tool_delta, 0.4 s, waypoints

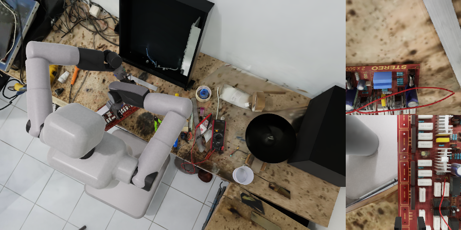R -302 1400 363, -19 97 -13, -58 0 81, 18. L -223 1397 490, 27 90 -36, 80 0 59, 43. Camera 1482, 0 97 25, 100 0 0

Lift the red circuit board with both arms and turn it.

R515512516500501500499 L503497507500499501502
